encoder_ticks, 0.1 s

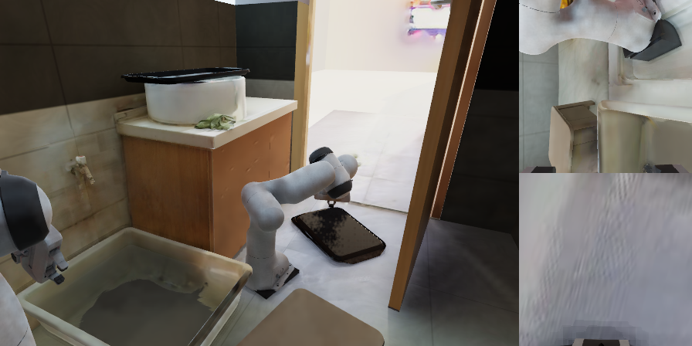R joints 152 69 50 -81 -59 122 50, -115 -1100 29, -1 0 -100, -98 -22 1, 0. L joints 29 2 19 -117 -23 67 -69, 286 149 353, -83 3 -55, 55 -2 -83, 54. Camera -418 477 864, 40 -83 -38, -90 -44 0
3776,2835,2622,1130,1381,3436,2622,0,2383,2073,2261,716,1782,2814,1266,54

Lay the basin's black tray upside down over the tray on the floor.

3769,2850,2628,1134,1368,3432,2626,0,2383,2073,2261,716,1782,2814,1266,54
